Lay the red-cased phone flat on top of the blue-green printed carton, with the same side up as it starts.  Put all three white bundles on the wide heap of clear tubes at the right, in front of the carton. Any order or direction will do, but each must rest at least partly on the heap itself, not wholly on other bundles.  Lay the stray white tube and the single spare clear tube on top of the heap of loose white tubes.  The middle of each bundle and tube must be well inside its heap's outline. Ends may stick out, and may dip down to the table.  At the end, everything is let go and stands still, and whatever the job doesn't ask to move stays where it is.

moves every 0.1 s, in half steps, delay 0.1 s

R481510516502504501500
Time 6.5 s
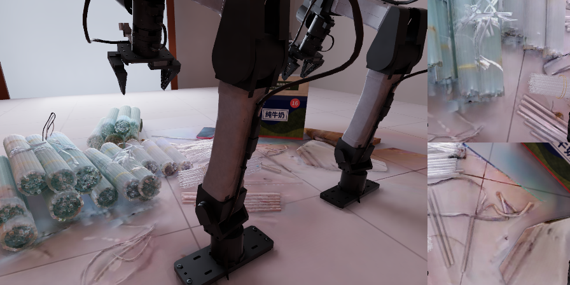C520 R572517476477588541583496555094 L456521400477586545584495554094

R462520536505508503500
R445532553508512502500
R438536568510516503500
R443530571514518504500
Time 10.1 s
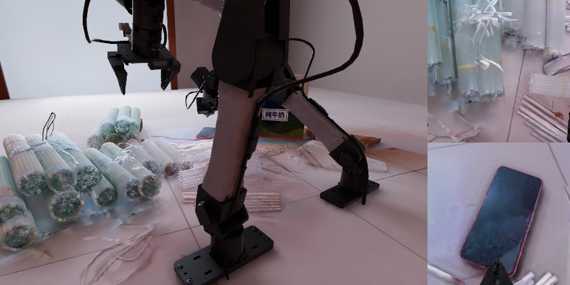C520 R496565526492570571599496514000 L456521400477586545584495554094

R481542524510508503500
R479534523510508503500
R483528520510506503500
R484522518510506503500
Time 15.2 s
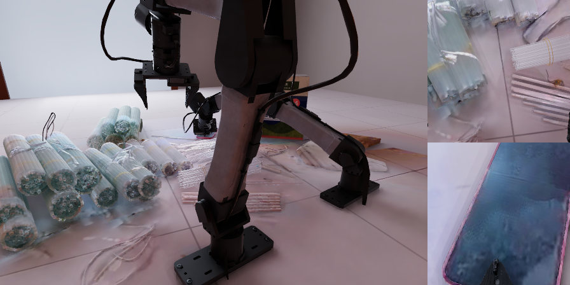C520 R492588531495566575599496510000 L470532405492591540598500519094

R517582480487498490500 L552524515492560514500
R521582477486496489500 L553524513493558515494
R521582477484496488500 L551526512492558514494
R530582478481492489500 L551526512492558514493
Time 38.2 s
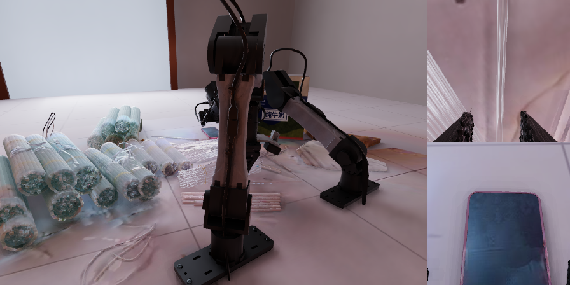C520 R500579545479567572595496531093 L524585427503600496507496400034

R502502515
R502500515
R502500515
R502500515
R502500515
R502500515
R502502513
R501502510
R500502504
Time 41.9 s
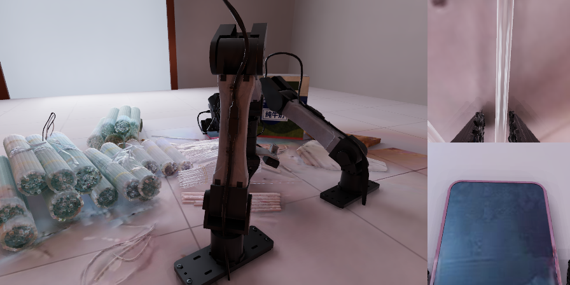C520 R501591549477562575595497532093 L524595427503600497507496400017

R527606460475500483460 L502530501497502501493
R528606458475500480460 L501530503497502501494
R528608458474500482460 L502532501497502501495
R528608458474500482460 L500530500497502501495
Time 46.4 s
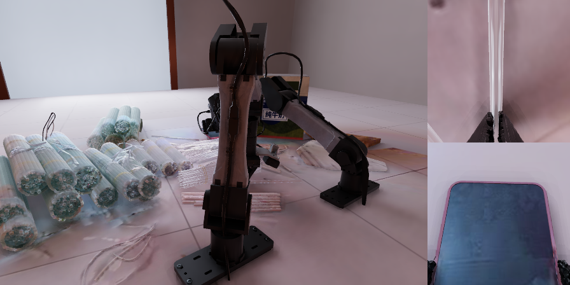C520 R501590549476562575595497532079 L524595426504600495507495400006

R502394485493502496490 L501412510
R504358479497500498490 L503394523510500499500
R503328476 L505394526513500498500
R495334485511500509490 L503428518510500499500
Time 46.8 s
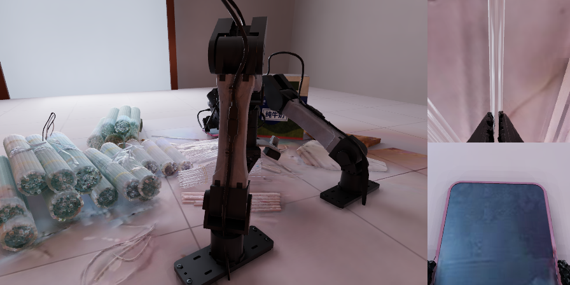C520 R504587546482571568594493533079 L524586424503600492507491401006

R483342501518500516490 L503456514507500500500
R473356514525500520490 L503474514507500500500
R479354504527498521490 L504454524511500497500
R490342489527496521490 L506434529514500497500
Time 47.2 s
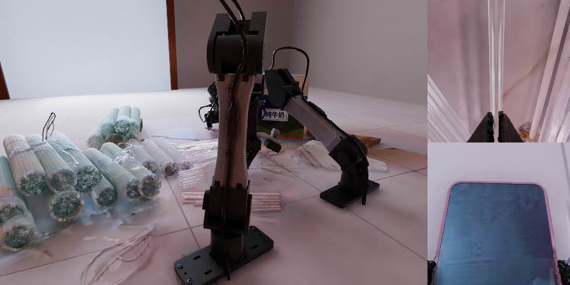C520 R506582543485575564594491533079 L523582422502599489507489401006

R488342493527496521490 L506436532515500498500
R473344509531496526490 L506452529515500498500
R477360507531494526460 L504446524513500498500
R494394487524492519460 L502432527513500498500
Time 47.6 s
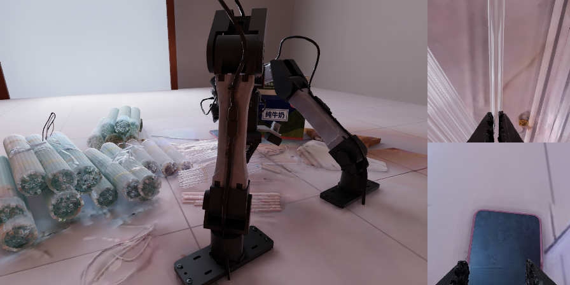C520 R508571540482573566594492533034 L524577423502599489507489401006

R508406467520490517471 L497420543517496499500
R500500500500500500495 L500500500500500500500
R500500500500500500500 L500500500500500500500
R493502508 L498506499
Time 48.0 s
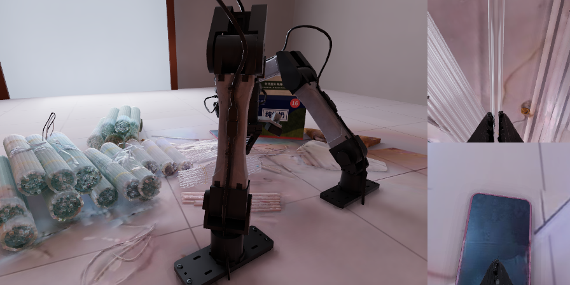C520 R512569535482574565593491535000 L524572423502599489507489401006

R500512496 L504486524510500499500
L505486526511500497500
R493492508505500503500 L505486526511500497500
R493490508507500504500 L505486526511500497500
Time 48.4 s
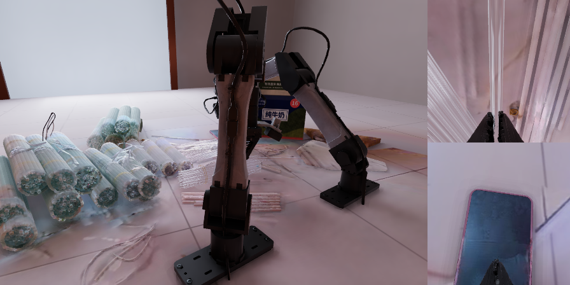C520 R512571535483575564593490535000 L523573422502599486507486401006

R493490508506500506500 L505486526511500497500
R492498509508504507540 L505486526511500497500
R492506509509508508540 L504488524511500497500
R493512512512510512540 L505492519508500498500
R491508518515514514540 L503496514505500499500
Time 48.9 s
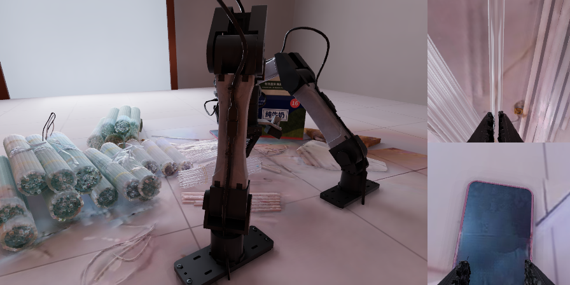C520 R513574533485577562593490535042 L524572423502599488507488401006

R488498523518514516540 L503496514505500499500
R483486527520514517527 L502498513
R483488525520514517512 L503498511
R484492523518514516500 L503498511
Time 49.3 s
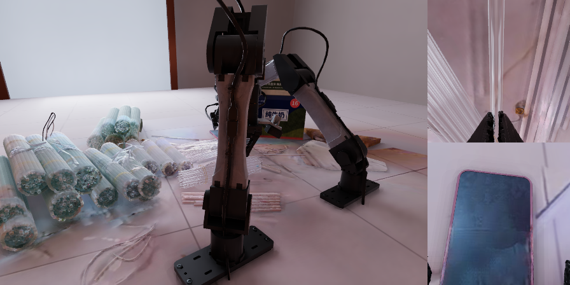C520 R514578533486576563594491532091 L524572423502599489507489401006

R483496520517514515500 L503498511
R481494519517512515500 L503498511
R481492519515510514500 L503498511
R482494517514508511500 L501500510
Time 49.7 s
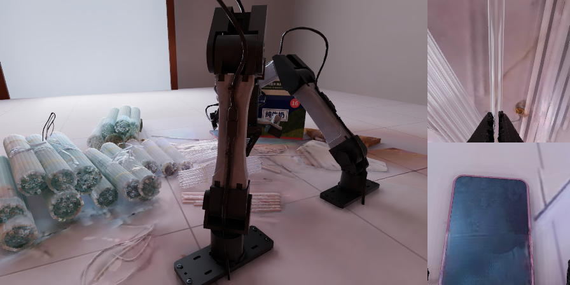C520 R514579534487574566596492528093 L524571424502599489507489401006

R482492517513506510500 L501500510
R483492516513506510500 L502500508
R485494514513506510500 L502500508
R485494514511506509500 L502500508
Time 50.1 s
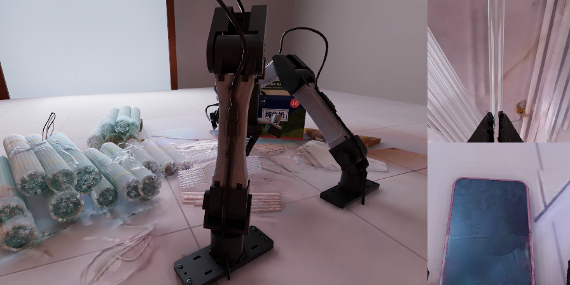C520 R514579534487574566596493527093 L524571424502599489507489401006

R485494514511506509500 L502500508
R485492514511506509500 L502500508
R485492514511506509500 L502500508
R485492514511506509500 L500502507
R485492514511504509500 L500502507
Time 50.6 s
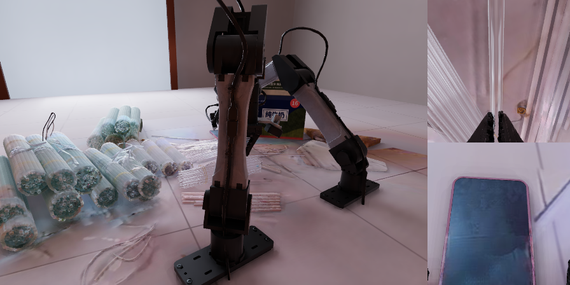C520 R514580534487574567596493527093 L524571424502599490507489401006

R485492514511504509500 L501502505
R487496511509502505500 L501502505
R492498509507502504500 L501502505
R493500508505502503500 L501502505
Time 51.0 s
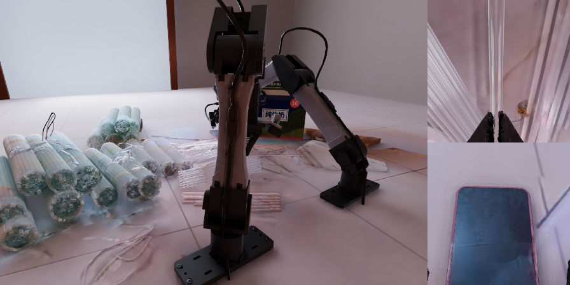C520 R513579535486571569597494525093 L524571424502599490507490401006

R493500508505502503500 L501502505
R493500508505502503500 L500502504
R493500508505502503500
R491498506505502503500
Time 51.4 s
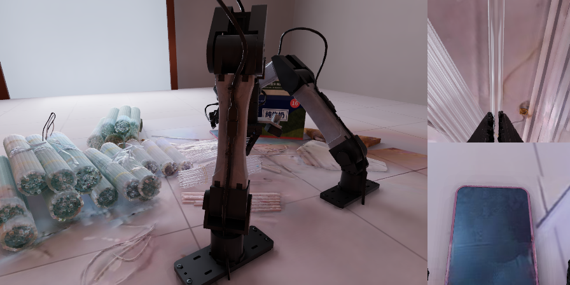C520 R513579535487571569597494525093 L524571425503600491507490401006

R491498506504500505500
R491498506504500505500
R491496506504500505500
R491496506504500505500
R491498506504500505500
R491498506504500505500
R489500507504500505500
R485502505504500505500
R485520505504500505500
R485534505506500506500
R487546506506500506500
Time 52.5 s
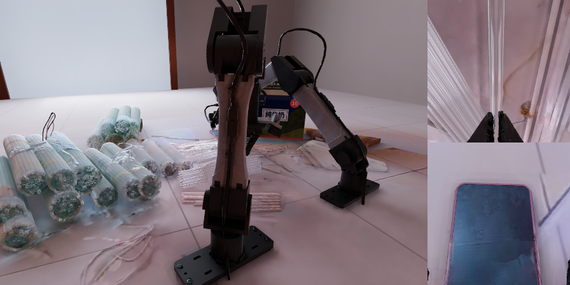C520 R513581535487572569597494525093 L524571425503600491507491401006

R490552505505502503500
R490544508507502504500
R490534508506502506500
R492530505504500505500
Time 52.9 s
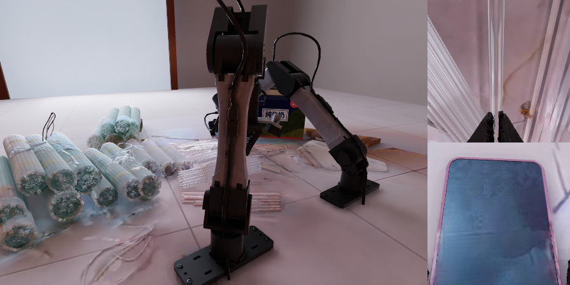C520 R513589534487572568597494525093 L524571425503600491507491401006

R497536501502500501500
R501550494498500499500
R507562488493500496500
R510574483491500492500
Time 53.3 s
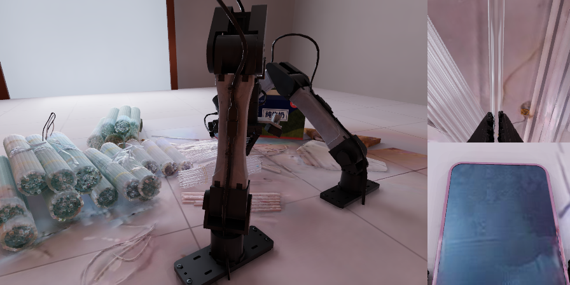C520 R512590535485570570597496524093 L524571425503600491507491401006

R515586476486500489500
R517586475487498487500
R519586472485498486500
R520588470483498485500
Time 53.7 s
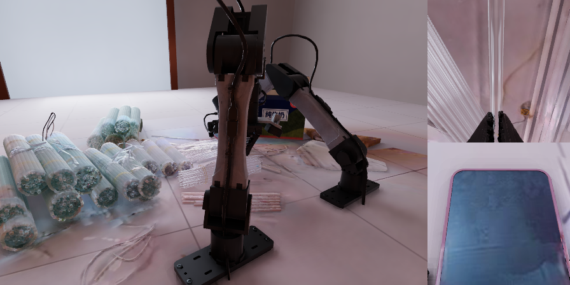C520 R511590536485568572597497523093 L524571425503600491507491401006

R520588470482498484500
R520590470482496484460
R520590470482496484460
R521592469480496483460
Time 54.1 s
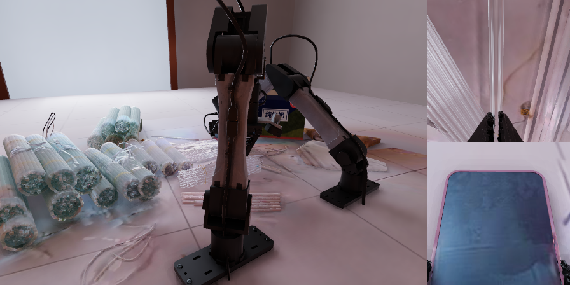C520 R511590536485567573597498523079 L524571425503600491507491401006

R521592469479496485460
R521594469479496485460
R521594469479496485490
R520570475484496488490
R519546481489496491490
R514522488492496493490
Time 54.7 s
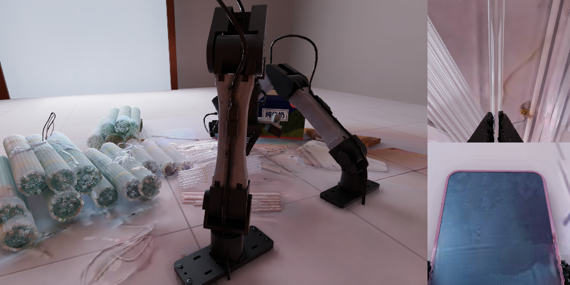C520 R511590536485567573597498523080 L524571425503600491507491401006

R511500493496496495490
R510486495500496496490
R508472498505496496490
R508474498505496496490
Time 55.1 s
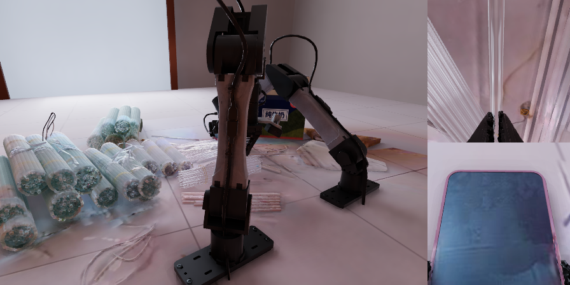C520 R511590536484566573597498523080 L524571425503600491507491401006

R510474499503496495490
R510474499503496495490
R510474499
R510474499
R510474499
R510474499
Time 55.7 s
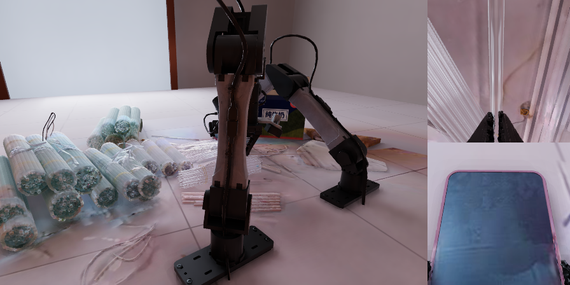C520 R511590536484566573597497523080 L524571425503600491507491401006

R504476500
R501476503
R498476503
R498476503
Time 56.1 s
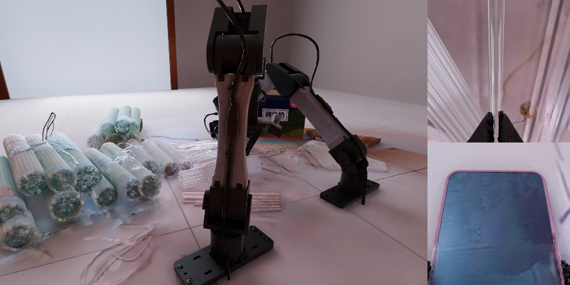C520 R511590536485566573597495525080 L524571425503600491507491401006

R498476503
R498478503
R500476504
R498478503
R497478505
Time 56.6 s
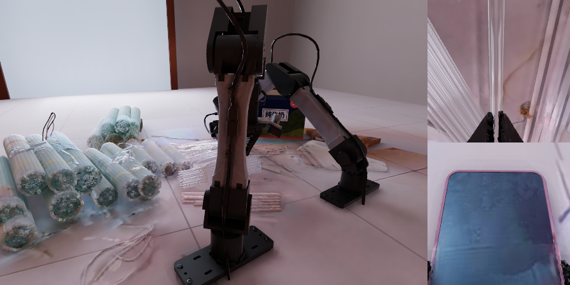C520 R512590535485567573597494525080 L524571425503600491507491401006

R497478505
R497478505
R497478505
R497478505
R497478505
R497478505504502505490
R496478507504502505490
R496480507504502505490
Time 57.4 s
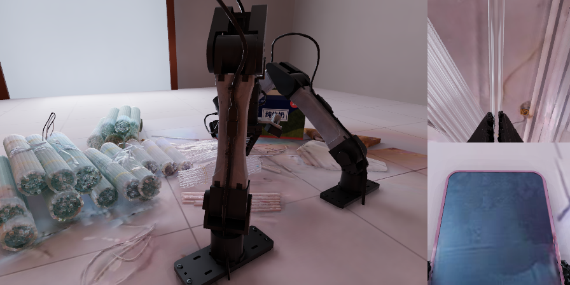C520 R512590535485567573597494525080 L524571425503600491507491401006

R495480509506502506490
R495480509506502506490
R494464506506502506490 L496496507502498501500
R492448505506502506490 L493494515504496500500
R492426502506502506490 L489490522506496501500
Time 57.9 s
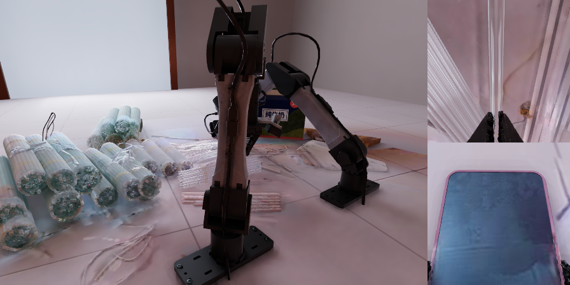C520 R512590535486568572597493525080 L524571425503600491507491401006

R489402503508502507490 L488486528508494502500
R489378503510502511490 L484482535510492503500
R485360502513500513490 L482478541512492503500
R480378509515500514490 L484480535512494503500
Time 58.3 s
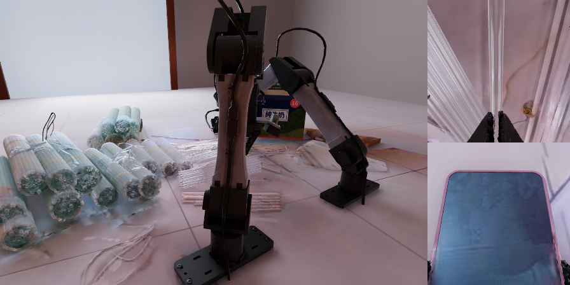C520 R514583532488571570596492526080 L523571426503600491508491401006

R483382501515498514490 L483480536511492505500
R489392491515494514490 L481480540513492506500
R499400478514492511490 L476476547515490507500
R505406468513490513490 L473476549515488507500
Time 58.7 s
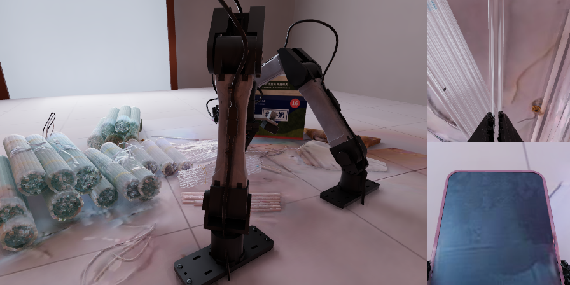C520 R516570530486568572596493526080 L522570430503600494511493401006

R505418465512486512490 L471476552516488508500
R503428464512484512490 L471476555516488508500
R502434466511484513490 L470478557516486508500
R503434469512484514490 L467476562518486509500
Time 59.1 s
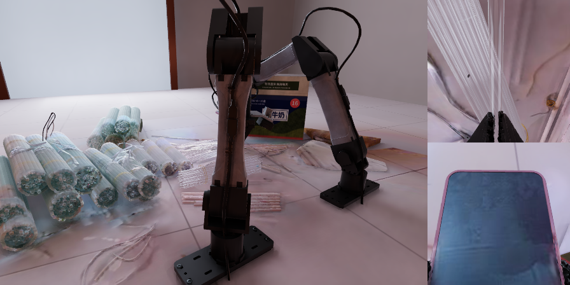C520 R521561523483567572595492530080 L519568435502600498514498401006

R505422468516482517490 L466478564518484509500
R509412466517482518490 L465478565521484508500
R499416478518484520490 L471482555518486509500
R498408485518484520490 L472482553518486509500
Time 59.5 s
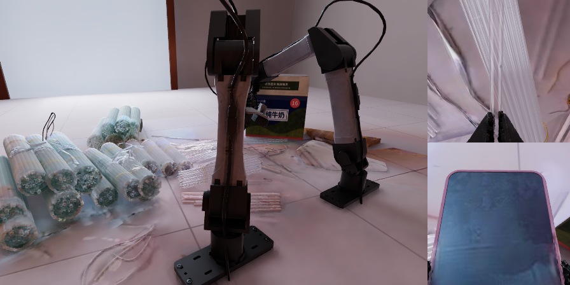C520 R526556514478567571592492537080 L516567441501600503518502402006

R504406486518486520490 L470482557518484509500
R508412486516486517490 L469482559519484507500
R513404489516488517490 L467482562519484507500
R513398494514490515490 L468482560519484507500
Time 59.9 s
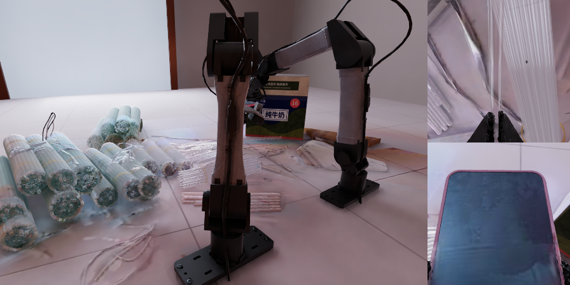C520 R530545509471562572590493543080 L513567446500600507522507403006

R514398492512490514490 L469482563519484507500
R505420499509492512490 L473482552517486506500
R499406509511492513490 L472482553519486507500
R496388519514494515490 L470482557519484507500
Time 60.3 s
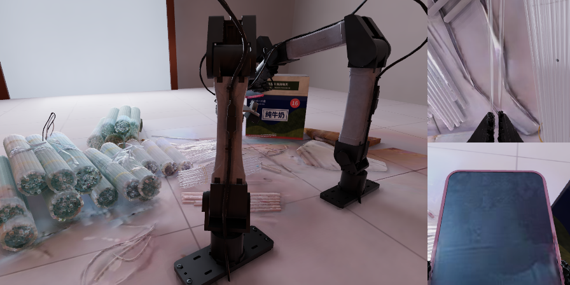C520 R535536506468561573589493545080 L511567452498599510525510404006

R496370521516496517490 L467482562521484508500
R495360527517498518490 L462482571523480509500
R496360530517500518490 L459480576523480509500
R493392526514500515490 L465478565521482508500
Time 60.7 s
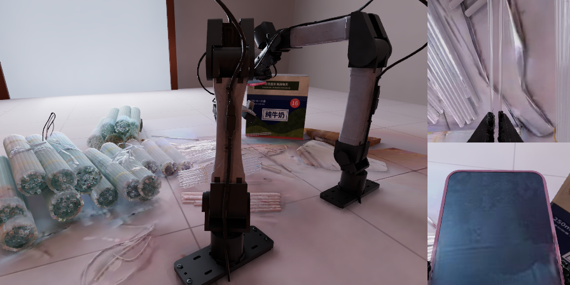C520 R536522507467558575589493545080 L508567457496599514529515406006

R496408533511502513490 L464480567523482509500
R499422539508504510490 L460480569523480509500
R510416553508510510490 L457480582525478508500
R519416561510516511490 L453480586527478509500
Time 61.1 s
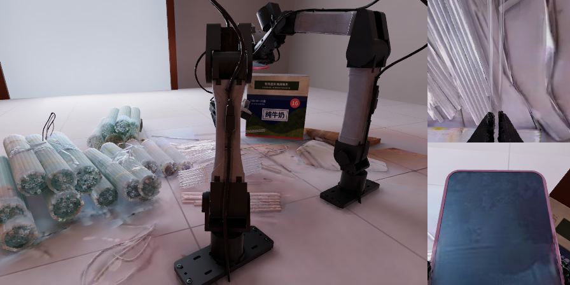C520 R538508509467553578590495542080 L504567465494598519534520408006

R514444550506512509490 L461480565523482509500
R528460554506520506490 L465482561521482508500
R541468560506528506490 L465484561521482508500
R547464568508532507490 L466486564524482507500
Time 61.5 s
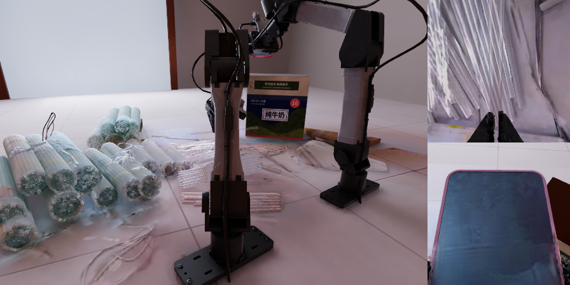C520 R543499513471551581593494537080 L501567472491597524538526411006

R561466572510540511490 L462494563524482507500
R570472573510544511490 L461500565524482507500
R565478567510540511490 L463498564524482507500
R568482569510542511490 L465506561523484509500
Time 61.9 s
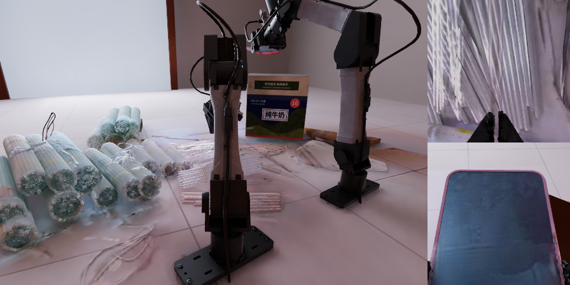C520 R553496518486550585597492521080 L498570477489596527541529414006

R571484569512544512490 L469508559524484507500
R566484565512542512490 L470508554522484506500
R567494571510542511490 L471520548519486507500
R567504575510540511490 L472534539515486507500
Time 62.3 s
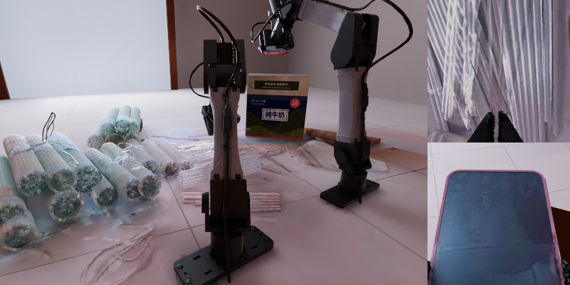C520 R563496523502550587600492503080 L496573482487594532544534417006

R562512575508538510490 L474538531513488506500
R551530578505532510490 L476546528511488505500
R538540579505526510490 L477548526513488506500
R524532568505518510490 L477536526513488506500
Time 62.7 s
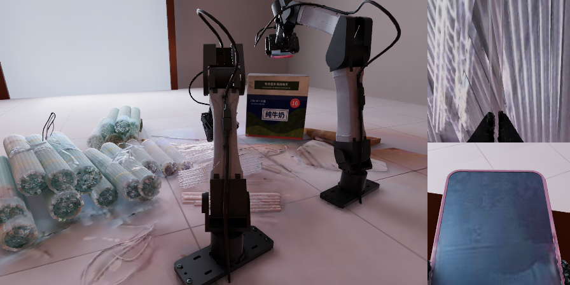C520 R572501530515552584599491488080 L495581483486594532544535418006

R514540569504514512490 L478536524513490506500
R506546571504510512490 L479532527513490506500
R502536567507508511490 L480524525513490506500
R499540567506506513490 L478512524513490506500
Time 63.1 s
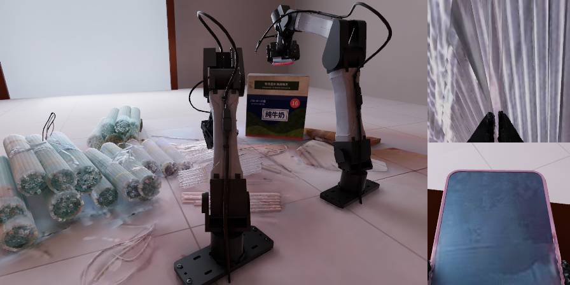C520 R576508534519557580598489484080 L495588484486593533545535418006

R495538567508504514490 L479500523511490505500
R493540566508504514490 L479494523511490505500
R491542565506504513490 L479492520511490505500
R491532558508502514490 L479492520511490505500
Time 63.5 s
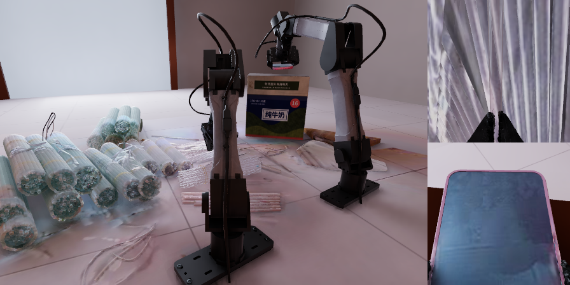C520 R577513538520559578598489483080 L495590484486593533545536418006

R492528556508502514490 L480494518510490506500
R493520554511504513490 L480494518509490505500
R493522554511504513490 L481494516509490505500
R492524556509504512490 L481494516509490505500
